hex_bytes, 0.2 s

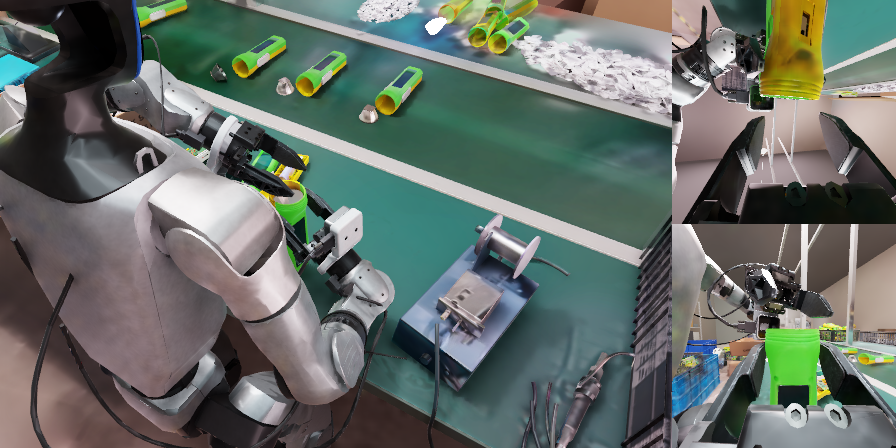R -66 484 479, -66 -43 61, 68 1 74, 51. L -56 440 482, 87 42 -27, 26 8 96, 55. Camera 629, 0 74 67, 100 0 0

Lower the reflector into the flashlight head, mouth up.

800800800800800800DE179B7E77C76959CD6A6515
